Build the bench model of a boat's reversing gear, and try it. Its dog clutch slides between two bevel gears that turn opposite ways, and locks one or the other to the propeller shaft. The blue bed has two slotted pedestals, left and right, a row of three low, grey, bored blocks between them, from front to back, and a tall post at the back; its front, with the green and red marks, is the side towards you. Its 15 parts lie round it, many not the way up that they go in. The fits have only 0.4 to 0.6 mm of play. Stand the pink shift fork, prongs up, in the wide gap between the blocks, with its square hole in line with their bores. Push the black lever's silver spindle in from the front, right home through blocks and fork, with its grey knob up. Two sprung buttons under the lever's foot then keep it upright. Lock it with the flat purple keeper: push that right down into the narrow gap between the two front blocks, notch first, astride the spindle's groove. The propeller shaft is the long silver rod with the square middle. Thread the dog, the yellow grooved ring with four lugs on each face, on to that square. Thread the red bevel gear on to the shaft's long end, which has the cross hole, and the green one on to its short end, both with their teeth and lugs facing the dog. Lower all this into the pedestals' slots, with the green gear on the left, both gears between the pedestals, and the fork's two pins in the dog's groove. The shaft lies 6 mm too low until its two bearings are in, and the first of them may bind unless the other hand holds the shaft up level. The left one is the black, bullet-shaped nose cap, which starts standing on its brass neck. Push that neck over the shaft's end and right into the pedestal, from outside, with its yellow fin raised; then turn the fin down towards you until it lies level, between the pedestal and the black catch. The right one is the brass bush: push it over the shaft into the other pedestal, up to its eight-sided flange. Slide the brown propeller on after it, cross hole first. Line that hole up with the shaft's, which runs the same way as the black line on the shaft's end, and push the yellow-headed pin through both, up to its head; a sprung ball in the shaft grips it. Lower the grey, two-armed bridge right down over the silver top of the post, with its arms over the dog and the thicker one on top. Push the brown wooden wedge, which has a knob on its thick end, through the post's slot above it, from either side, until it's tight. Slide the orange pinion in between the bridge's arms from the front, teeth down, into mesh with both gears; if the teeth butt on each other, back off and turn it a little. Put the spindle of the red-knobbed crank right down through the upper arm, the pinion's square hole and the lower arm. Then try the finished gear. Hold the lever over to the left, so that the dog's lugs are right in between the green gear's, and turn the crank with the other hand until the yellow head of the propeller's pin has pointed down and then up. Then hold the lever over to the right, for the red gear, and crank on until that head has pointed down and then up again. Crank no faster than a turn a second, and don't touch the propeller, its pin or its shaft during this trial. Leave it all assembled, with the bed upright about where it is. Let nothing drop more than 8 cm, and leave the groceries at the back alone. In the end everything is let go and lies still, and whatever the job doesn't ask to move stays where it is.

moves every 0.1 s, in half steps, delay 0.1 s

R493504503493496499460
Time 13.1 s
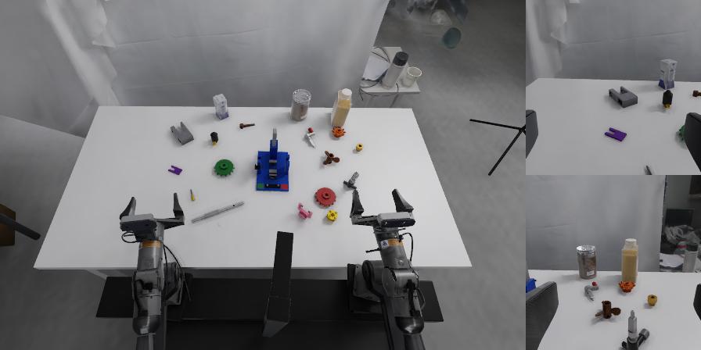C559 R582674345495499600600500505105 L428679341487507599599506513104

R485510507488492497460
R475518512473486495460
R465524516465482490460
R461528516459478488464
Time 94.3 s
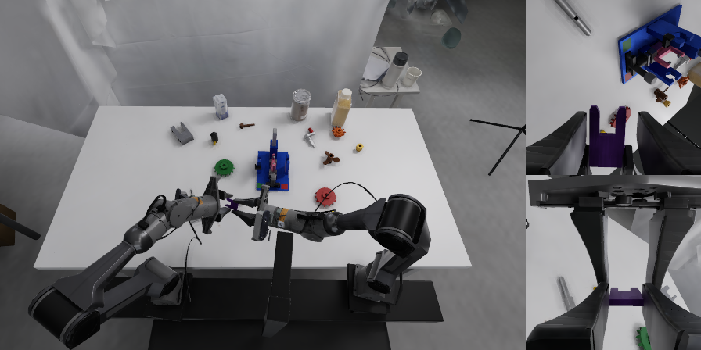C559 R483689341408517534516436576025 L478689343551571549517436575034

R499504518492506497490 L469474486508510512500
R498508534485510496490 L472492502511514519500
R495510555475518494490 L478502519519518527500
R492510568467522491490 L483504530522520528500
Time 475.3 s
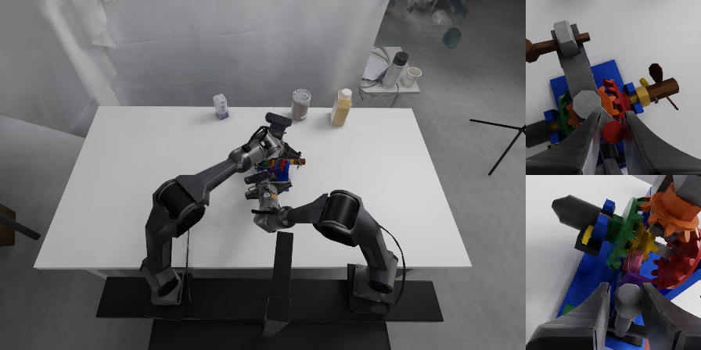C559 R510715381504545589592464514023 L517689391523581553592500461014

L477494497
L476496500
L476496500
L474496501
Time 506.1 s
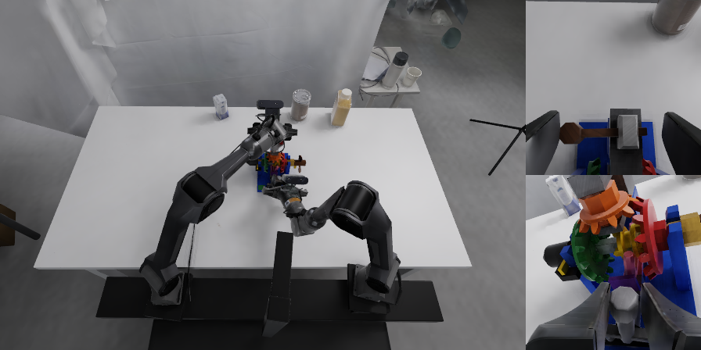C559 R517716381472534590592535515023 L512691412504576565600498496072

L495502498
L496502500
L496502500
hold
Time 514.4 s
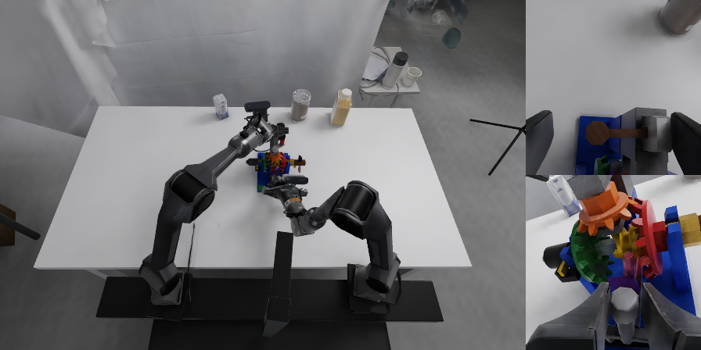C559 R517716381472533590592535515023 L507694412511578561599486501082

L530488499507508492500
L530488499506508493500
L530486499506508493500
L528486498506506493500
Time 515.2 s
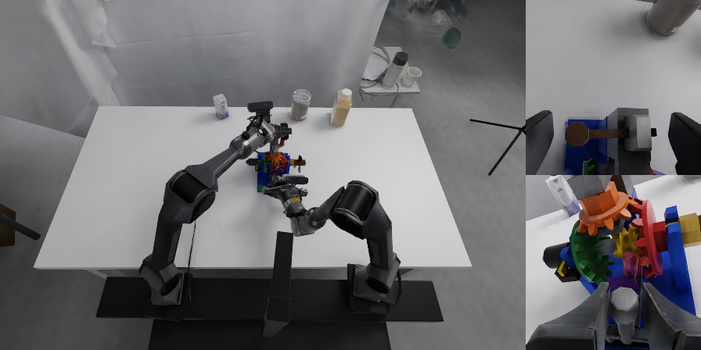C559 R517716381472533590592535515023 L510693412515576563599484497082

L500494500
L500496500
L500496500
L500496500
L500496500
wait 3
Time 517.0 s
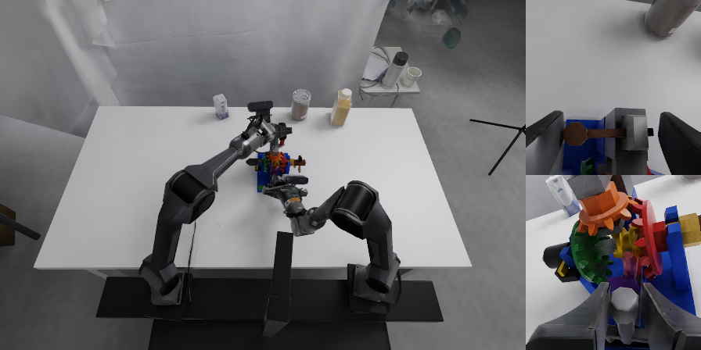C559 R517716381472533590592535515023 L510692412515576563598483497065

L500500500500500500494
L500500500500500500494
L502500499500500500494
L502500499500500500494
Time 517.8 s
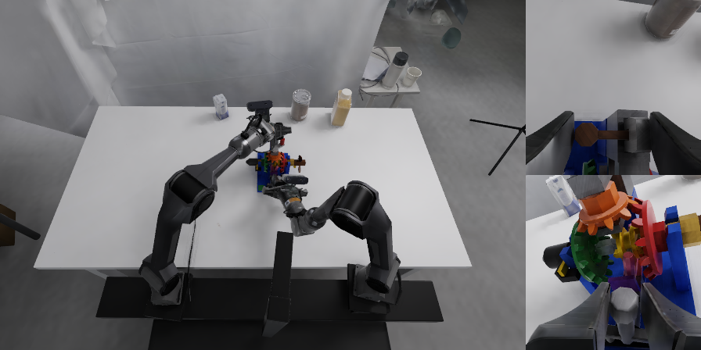C559 R517716381472533590592535515023 L510692412515576564599483497051

L502502499498500501495
L501502497498498501507
hold
hold
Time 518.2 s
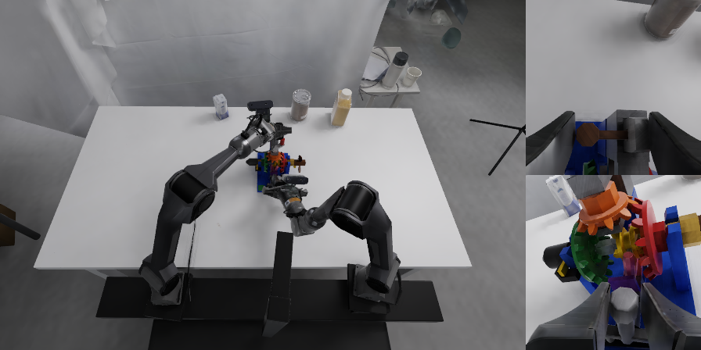C559 R517716381472533590592535515023 L510692412515576563599484496050

hold
hold
hold
hold
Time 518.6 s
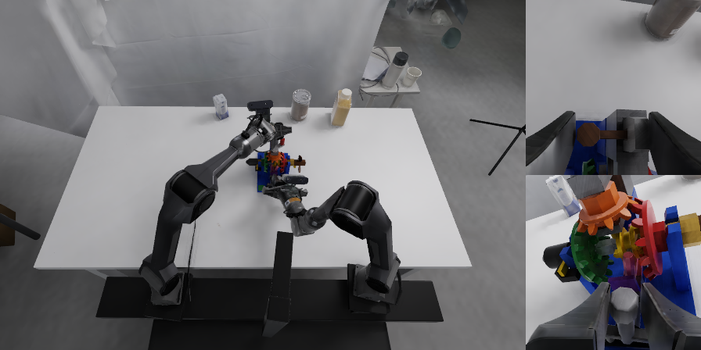C559 R517716381472533590592535515023 L510692412515576563599483497050

L500502500500500500514
L500502500500500500511
hold
L492500506
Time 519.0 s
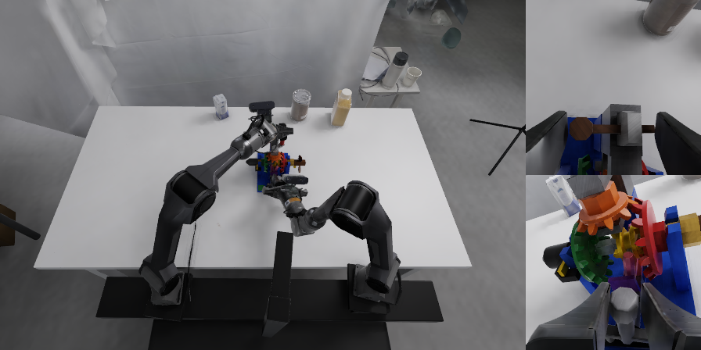C559 R517716381472533590592535515023 L511692411515576563599483497061

L492500506
L492500506
L493488503
L495476503
L494456501
L494440501
L505444487499508503495
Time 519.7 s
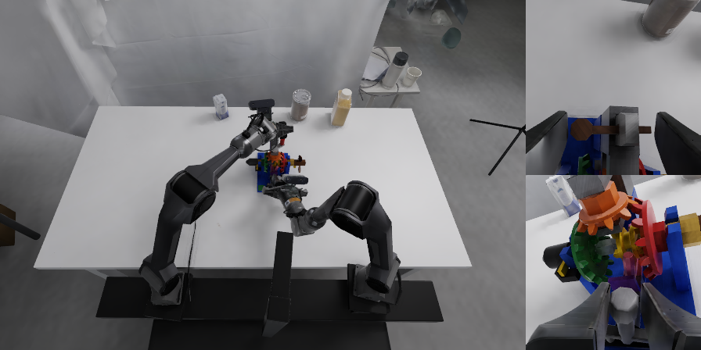C559 R517716381472533590592535515023 L511688411515576563599483497061

L517452475498516505495
L522472457497526512495
L527486444495532518495
L531492437496536520495
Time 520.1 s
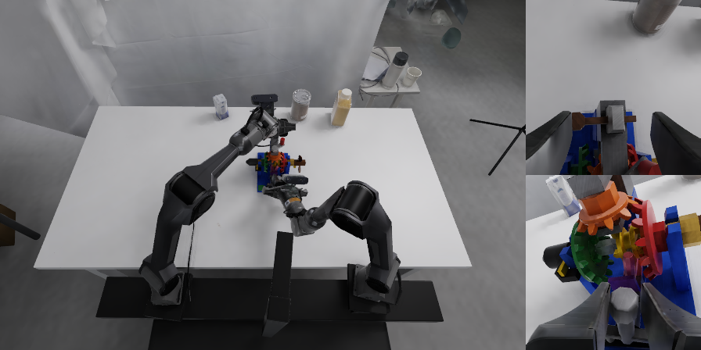C559 R517716381472533590592535515023 L513683408517578560599487489054

L530496436494538520495
L519498456495526513495
L516498464497522512495
L516500464497522512495
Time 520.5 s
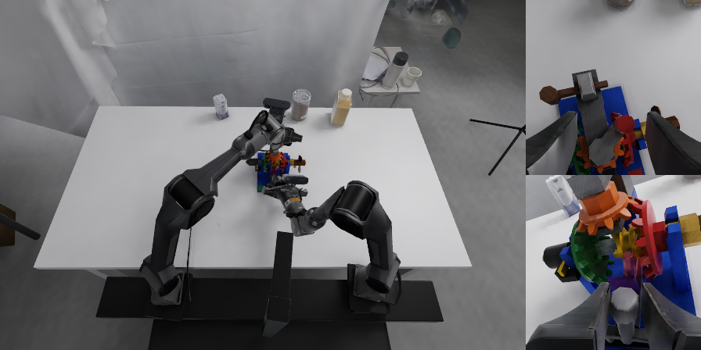C559 R517716381472533590592535515023 L518683400521581555596495471046

L512498473498518510495
L509506487498512505495
L504512500499506503495
L503516505500502500495
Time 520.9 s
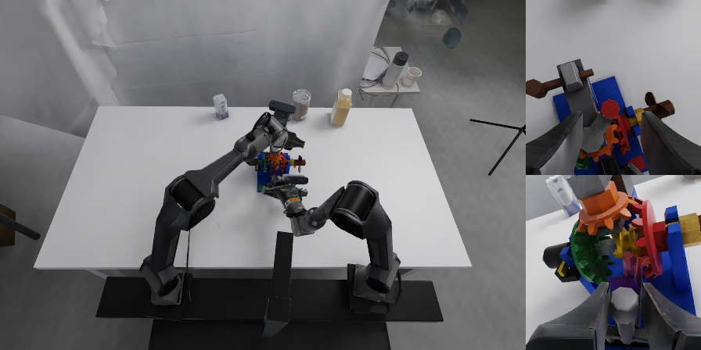C559 R517716381472533590592535515023 L520684396521583552593499463039

L504520509500502500495
L505520506500502500495
L502520510500500500495
L499518512500500500495
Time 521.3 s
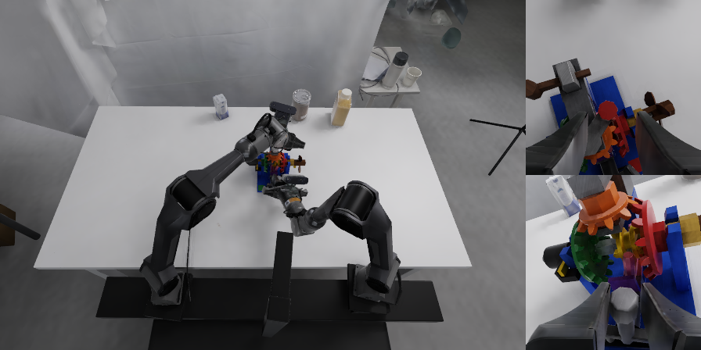C559 R517716381472533590592535515023 L521685397522583551593499463031

L497510512503500501500
L495502509
L496500506
L496502506
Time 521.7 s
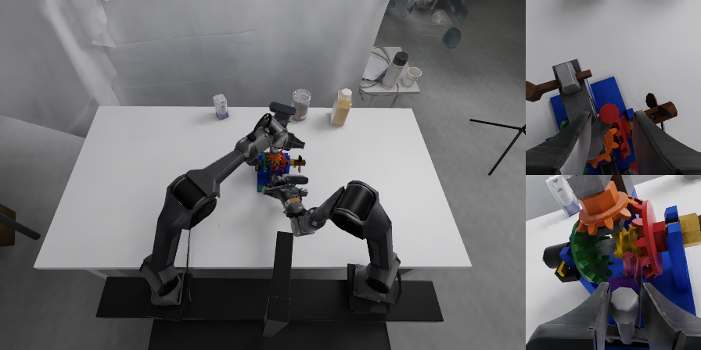C559 R517716381472533590592535515023 L520686397521583551593499463028

L496502506
L496502506
L496502506
L496502506
L498500505
L500500504
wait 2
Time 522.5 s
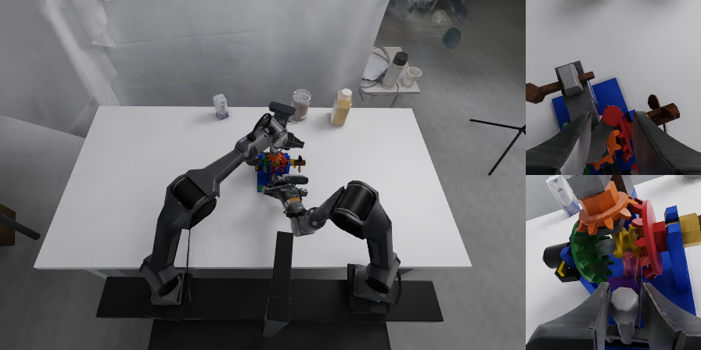C559 R517716381472533590592535515023 L520686398521583552593499463028

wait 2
L500504504
L500508509501498502500
L501510513
L504510514502498499500
L505502511
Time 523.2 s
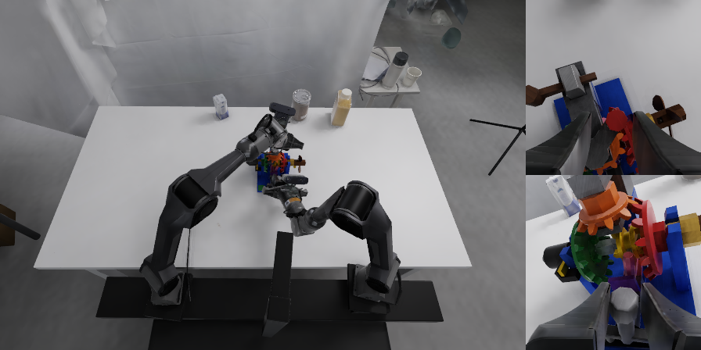C559 R517716381472533590592535515023 L520689399520583552593501463028

L507498510505498496500
L507500510503496497500
L506500504
L505500497499498498500
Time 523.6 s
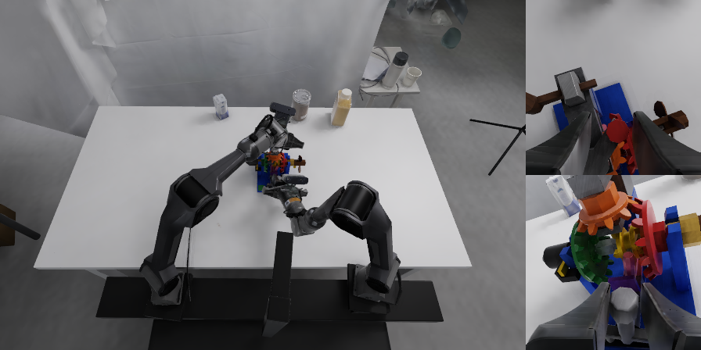C559 R517716381472533590592535515023 L520690401520582553593501463028

L505496496
L505494496
L505494496
L505496496
L505496496
L505494496
L504494498
L502496499
L502496499
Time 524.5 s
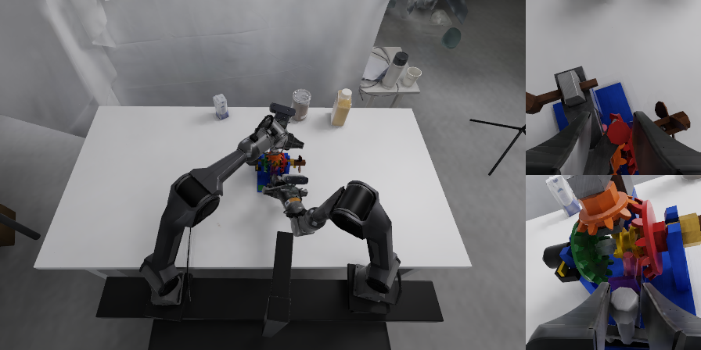C559 R517716381472533590592535515023 L520690401520582553593501464028

L502496499
L502496499
L502496499
L502496499
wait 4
R492494497500498496500 L507498490499502498500
R487490495498498492500 L514496483498504496500
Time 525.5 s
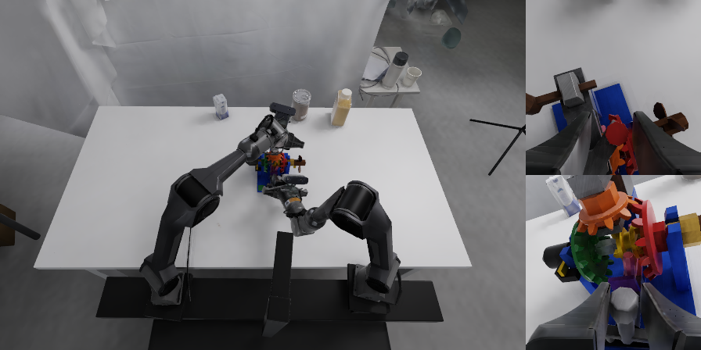C559 R517716381473534590592535515023 L521690401520582553593500464028

R485490491499496483500 L513496485498504496495
R483488488500494476500 L507498490499502498495
R481488487500494471500 L497504499501500502495
R479488488502494471500 L492506506502500504495
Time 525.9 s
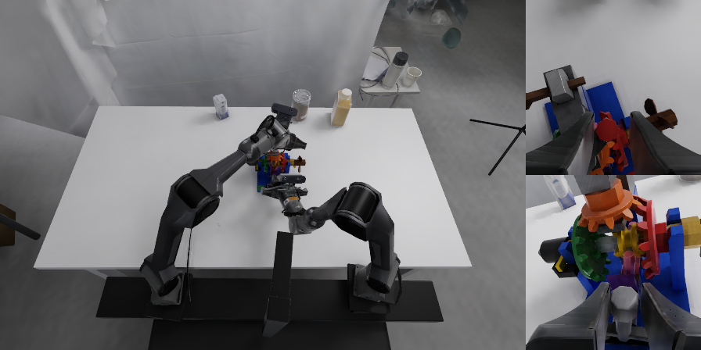C559 R517715380477538590596524515023 L522689399522582553593498463022

R478492490501494469500 L494506505501500502495
R477494493501494469500 L493506503501500502495
R475498494500494467500 L493506503501500502495
R473500495500494467500 L493506503501500502495
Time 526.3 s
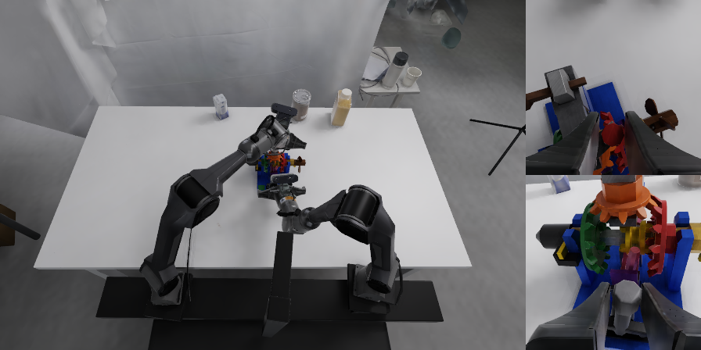C559 R516715379483542589599506515023 L522689399522582553593499464015

R476498496500496467500 L495506503501500502495
R479498497502496466500 L495506503501500502495
R479498497502498466500 L495506503499500503495
R479496497504498465500 L496506502499500503509
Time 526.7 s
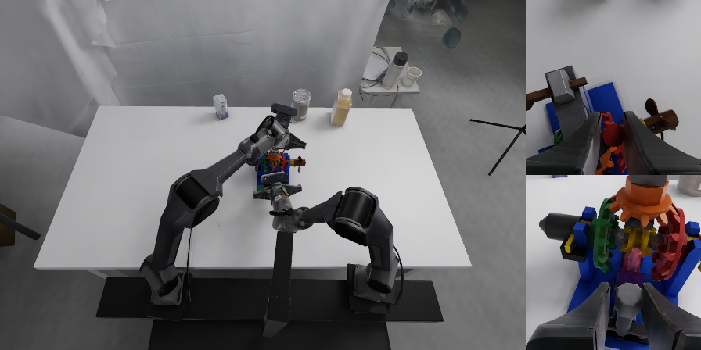C559 R514715380491545589598489516023 L522689399522582553593499463014

R479496497504496465500 L496506502
R476498496501496464500 L498506501
R476498496502496471500 L498506501
R478500495503494477500 L498506501
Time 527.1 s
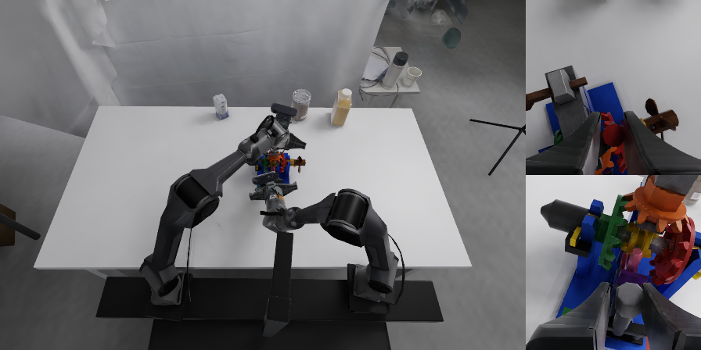C559 R513716380499546589595473515023 L522689399522582553593499463014

R485500496502494486500 L498504501
R486500498501494493500 L498504501
R486500498501494497500 L498504501
R485500496 L498504501
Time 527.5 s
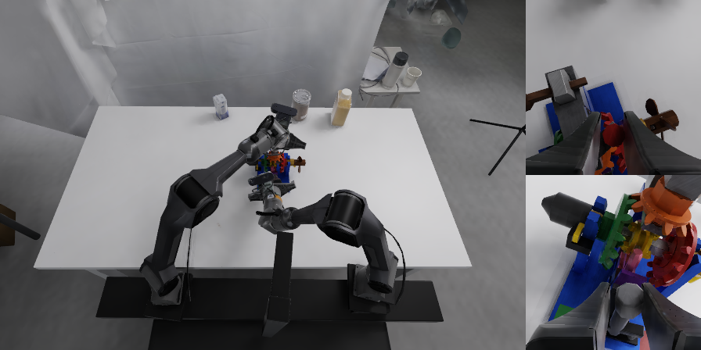C559 R513716380502545589593466515023 L522689399522582553593499463014

R485500496
R485500496502494499500
R485500496
R486500498
R488498497
R488498497
R490498498
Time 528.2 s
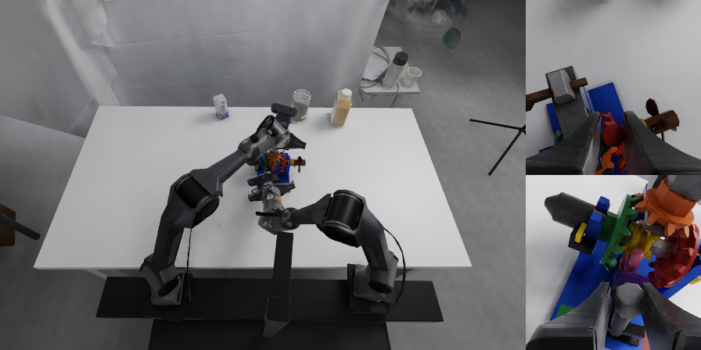C559 R512716380502545589592465516023 L522689400522582553593499463014

R492498497
R492498497
R492500497
R492498497
R492498497
R494500496
R495500498
R495500498
R500500500 L500502496
R503500503501502502500 L499500494501500502500
R505500502 L499498489500498504500
R505500502500500500500 L500496485
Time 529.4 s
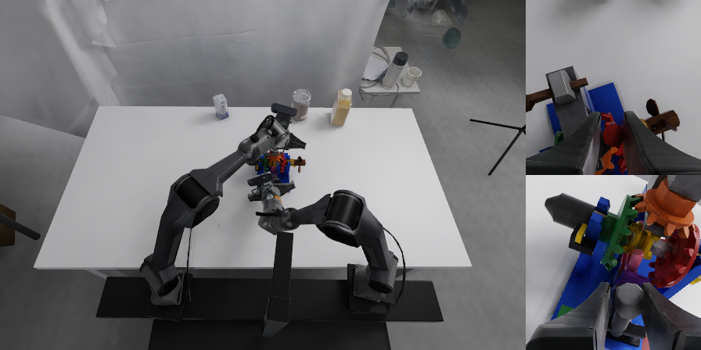C559 R512716380502545589593466515023 L522689400521582553593500463014

R503500503498498501500 L501494484501498502500
R503498503 L504492485
R505498502499500503500 L505492482502500499500
R506496504498500505500 L507490481
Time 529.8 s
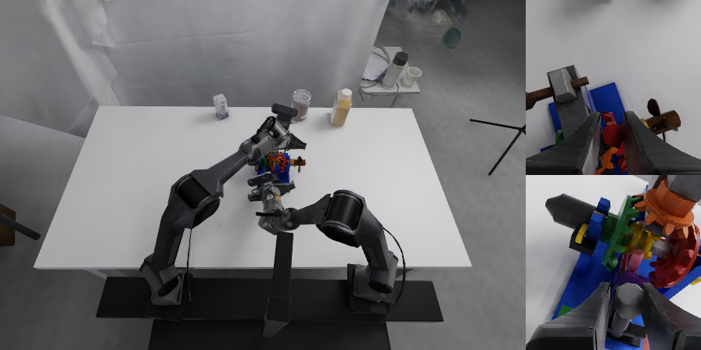C559 R512716380501544590592465516023 L522689399520582554594500465014

R506496504 L506490480
R506494504 L503492479
R506494504 L503492477
R508496503501502502500 L501492478
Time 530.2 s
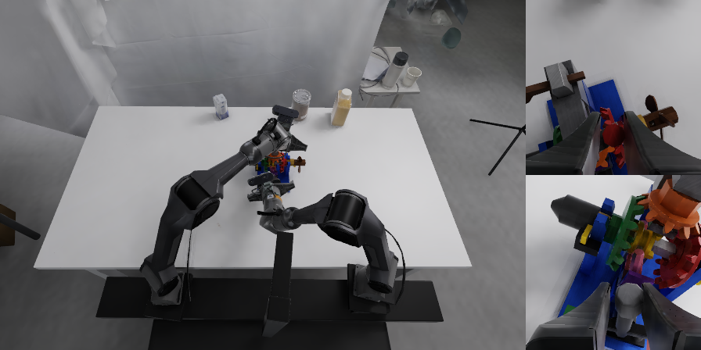C559 R511716380498546589593468518023 L522689397520582554593501464014

R508496503 L500492480
R508496503502504504500 L498492481
R508496503 L497492484
R508496503 L499492487
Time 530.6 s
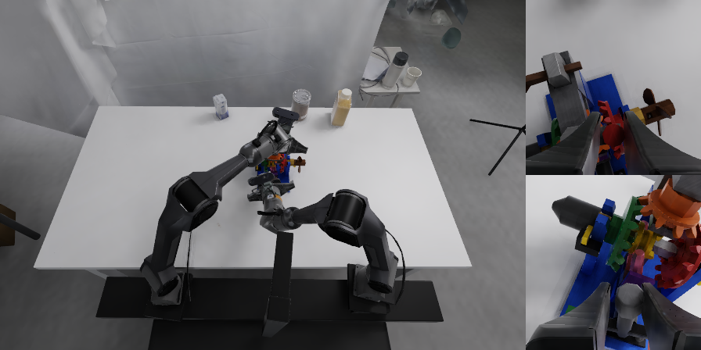C559 R511716380498546589593469518023 L522689395520582553593501464014

R508498503501502502500 L500496491
R508498503 L501500493501502497500
R505500502 L501500493
R503500501501500502500 L501500493
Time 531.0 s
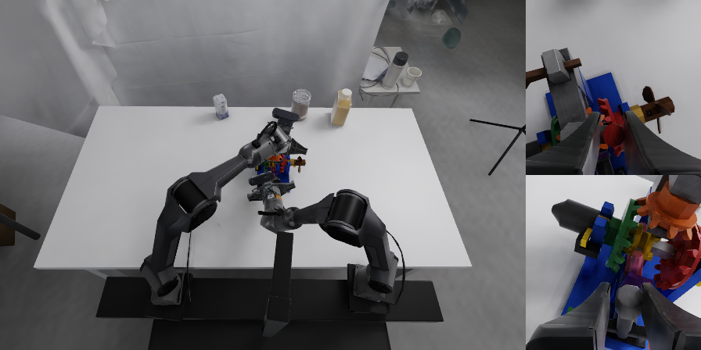C559 R511715380498546589594470518023 L522689395520582554593501464014

L501500493
L501500493
R503500501499500503500 L501500493
L500500496
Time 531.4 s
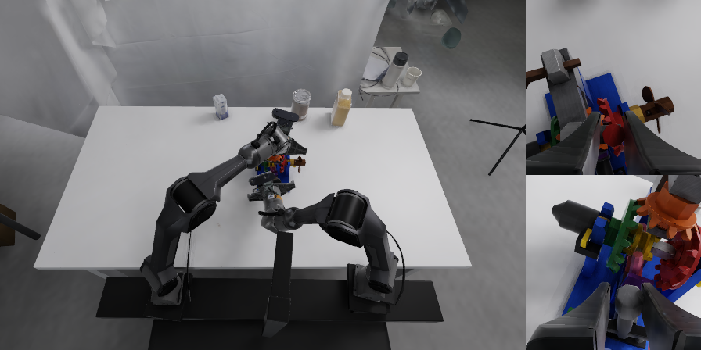C559 R511715380497545589594471518023 L522689394521582554593501463014

L500500496
R500502500
R500502500499500503500
hold
